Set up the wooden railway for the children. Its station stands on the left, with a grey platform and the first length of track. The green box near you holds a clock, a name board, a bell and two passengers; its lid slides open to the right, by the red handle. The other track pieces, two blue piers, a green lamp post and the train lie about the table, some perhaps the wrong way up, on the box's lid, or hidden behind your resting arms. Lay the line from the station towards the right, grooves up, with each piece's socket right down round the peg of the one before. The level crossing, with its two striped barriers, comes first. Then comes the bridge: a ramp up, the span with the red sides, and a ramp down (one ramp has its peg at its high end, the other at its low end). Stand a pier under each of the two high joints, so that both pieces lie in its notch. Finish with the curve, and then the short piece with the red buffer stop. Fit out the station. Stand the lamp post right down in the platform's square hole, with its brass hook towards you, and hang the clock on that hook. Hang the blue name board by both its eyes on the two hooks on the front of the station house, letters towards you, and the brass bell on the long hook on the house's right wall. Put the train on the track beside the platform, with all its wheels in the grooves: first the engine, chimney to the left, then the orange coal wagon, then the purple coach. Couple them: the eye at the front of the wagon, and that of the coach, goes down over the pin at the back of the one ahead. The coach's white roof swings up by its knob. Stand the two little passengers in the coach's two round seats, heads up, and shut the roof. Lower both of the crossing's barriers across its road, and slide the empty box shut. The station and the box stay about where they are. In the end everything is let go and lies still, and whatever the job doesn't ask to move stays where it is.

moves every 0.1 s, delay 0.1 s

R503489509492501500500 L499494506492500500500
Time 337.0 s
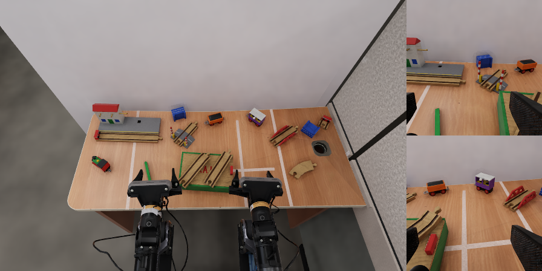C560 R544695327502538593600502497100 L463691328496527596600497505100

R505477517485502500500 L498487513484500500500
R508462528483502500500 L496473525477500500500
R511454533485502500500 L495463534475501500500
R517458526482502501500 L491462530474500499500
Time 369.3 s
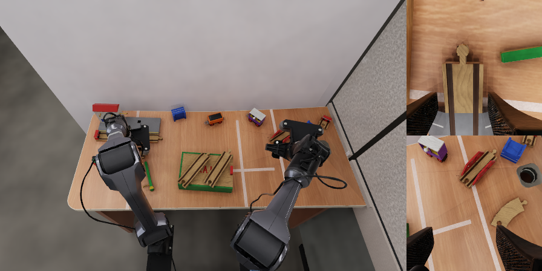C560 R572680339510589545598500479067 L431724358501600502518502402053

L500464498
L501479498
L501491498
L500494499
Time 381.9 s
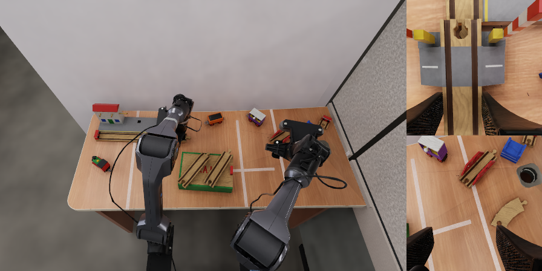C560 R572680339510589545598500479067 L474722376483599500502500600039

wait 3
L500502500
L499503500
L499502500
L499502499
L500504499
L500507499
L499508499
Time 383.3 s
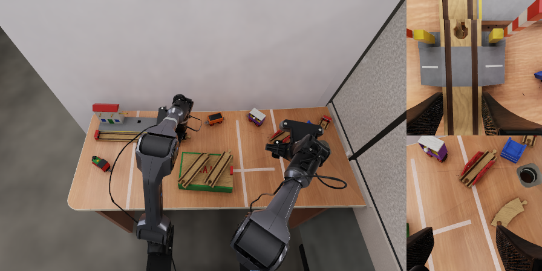C560 R572680339510589545598500479067 L474723378483599502502498600039

L499512496
L499511496
L500511496
L500511496
L500510496
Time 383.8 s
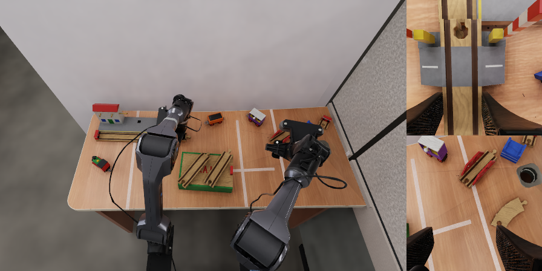C560 R572680339510589545598500479067 L474723378483598502503498600039

L499509496
L499509496
L499508497
L499507497
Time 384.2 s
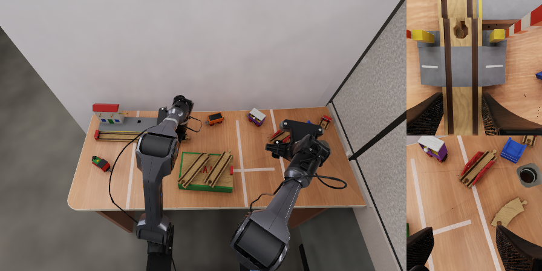C560 R572680339510589545598500479067 L474723378483599503503498600039

L499506497
L499506497
L499507497
L499506497
L499506497
L499506497
L499506497
L499506497
L499506497
L499501497
L499495497
L501491496
L502487496
L502488497
L502489498
L502489499
L502489499
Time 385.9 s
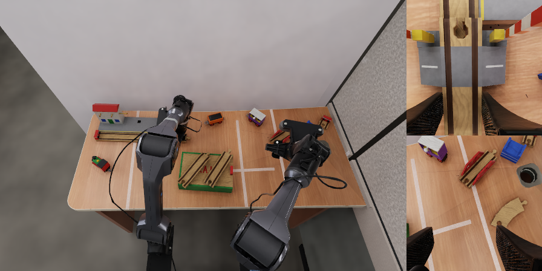C560 R572680339510589545598500479067 L474723377483598502503499600040

L501489499
L501489499
L501490500
L501492500
L502493501
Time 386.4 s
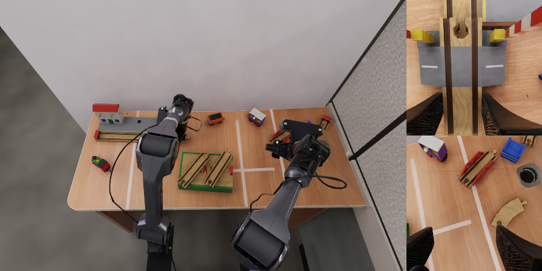C560 R572680339510589545598500479067 L474722377482598500502500600040

L502495501
L501497501
hold
hold
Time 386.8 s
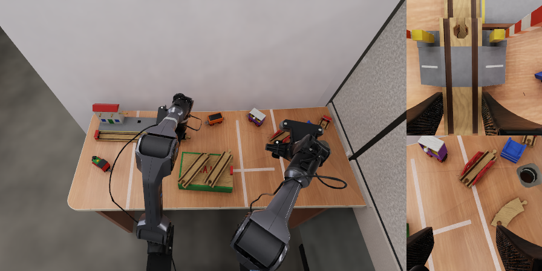C560 R572680339510589545598500479067 L474721377483598501502500600040

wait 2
L501500500500500498490
L500500499
L499500499500500496490
L498501499500500496490
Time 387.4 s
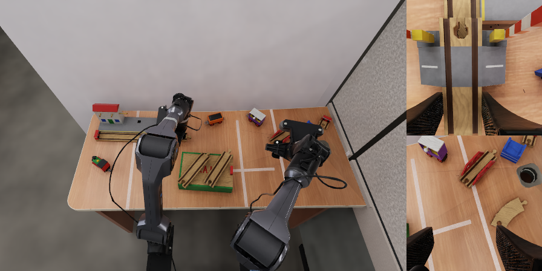C560 R572680339510589545598500479067 L475721377484599501502500600040

L498504499500500497490
L498506500
L498506500
L498505501
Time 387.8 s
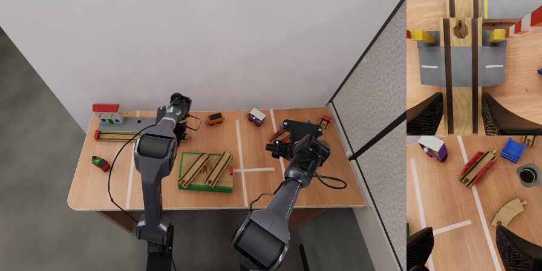C560 R572680339510589545598500479067 L475721376487599500503500600040

L498504501
L498504501
L498504500
L498504501
L499503500
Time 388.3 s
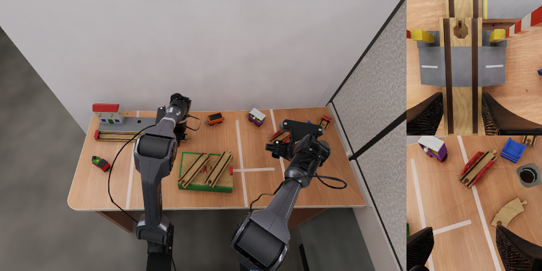C560 R572680339510589545598500479067 L475721376487599500503500600040

L499502500
L500502500
hold
hold
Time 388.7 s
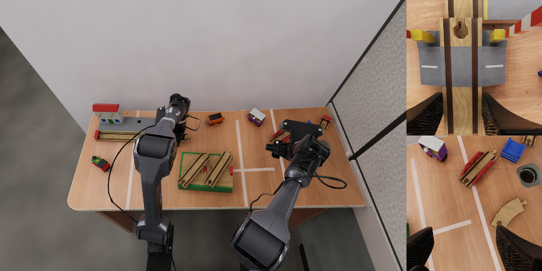C560 R572680339510589545598500479067 L474721376487599501502500600040

L500502501
L499503502
L500503502
L500502502
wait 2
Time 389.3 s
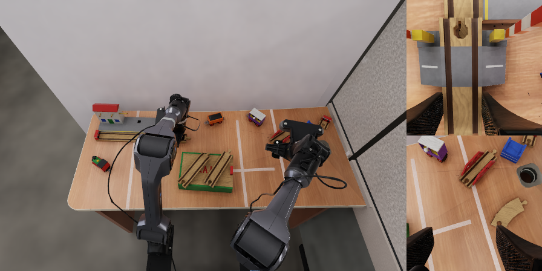C560 R572680339510589545598500479067 L474722376487599500502500600040

hold
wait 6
L500501499
L500503499
L500504499
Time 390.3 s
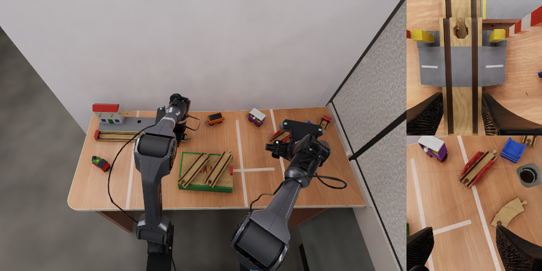C560 R572680339510589545598500479067 L474722377487599501502500600040

L500506498
L499507497
L498507497
L498509497
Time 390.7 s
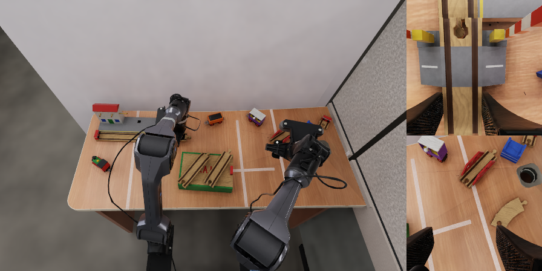C560 R572680339510589545598500479067 L475723377488599501502499600040

L498512497
L498512497
L498511497
L499511497
L498511497
L498511497
L498511497
L499510497
L498510497
L498510497
L499510497
L498510497
L498509497
L498509497
L498510497
L499509497
L498509497
L498504496
L498499496
L500495496
L501491496
L501491496
L501492497
L500492497
L500492497
L500492497
L500493497
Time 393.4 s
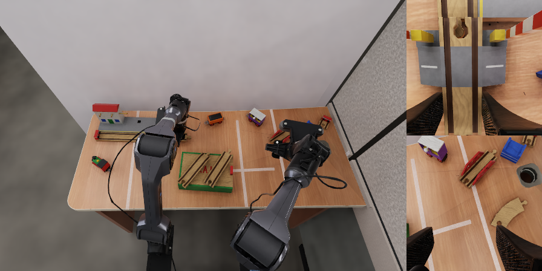C560 R572680339510589545598500479067 L475723377488599502502499600040

L500493497
L501494499
L501496500
L501498500
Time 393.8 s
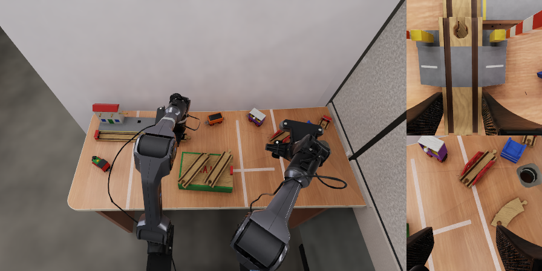C560 R572680339510589545598500479067 L474721377487599501502500600040

hold
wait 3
L500501499499500498490
L499501499499500497490
L498502499
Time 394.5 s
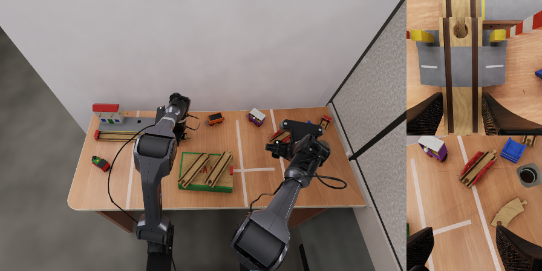C560 R572680339510589545598500479067 L475721377488599501502499600040

L498504499
L497504500
L497503500
L497503500
L497503500
L497503500
L497503501
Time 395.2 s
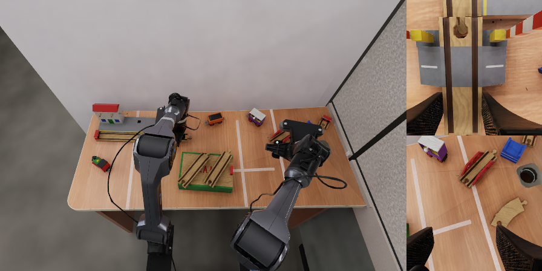C560 R572680339510589545598500479067 L475721376490599500503500600040

L498502501
L499502501
hold
hold
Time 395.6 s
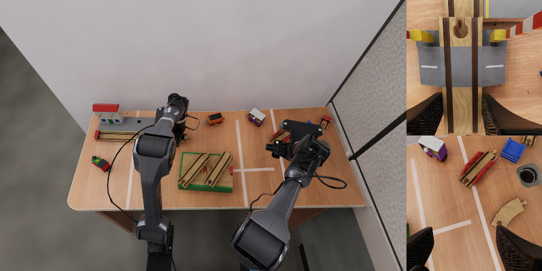C560 R572680339510589545598500479067 L474722376490599500502501600040

hold
L500501501
L499502502
L499502502
L500501502
L500501502
L500500502
L500500502
L500500502
L500500502
hold
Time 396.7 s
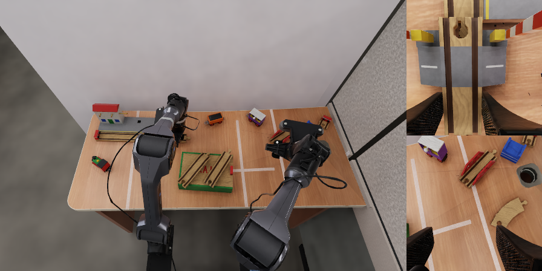C560 R572680339510589545598500479067 L474722376490599499502501600040

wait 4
L500501500
L500503500
L500504500
L500505500
